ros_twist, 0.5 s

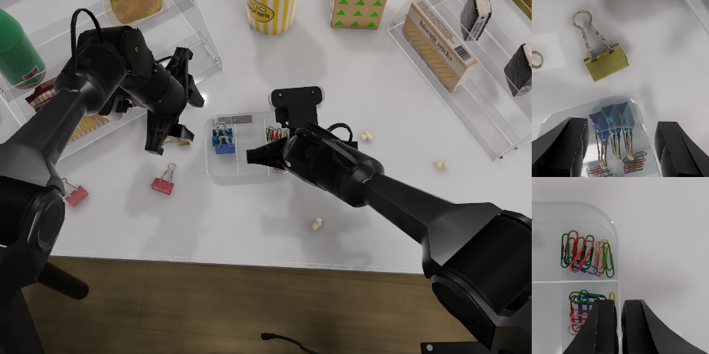R 363 -32 44, 42 4 -91, 11 -99 1, 2. L 402 138 73, 9 -30 -95, 96 -21 16, 41. Camera 7 6 850, 36 1 -93, 4 -100 0

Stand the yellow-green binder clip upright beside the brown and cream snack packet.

right_twist: {linear: {x: 0.000, y: 0.000, z: 0.000}, angular: {x: 0.00, y: 0.00, z: 0.00}}
right_gripper: {position: 0.000}
left_twist: {linear: {x: 0.002, y: 0.010, z: -0.005}, angular: {x: 0.01, y: 0.20, z: 0.68}}
left_gripper: {position: 0.042}
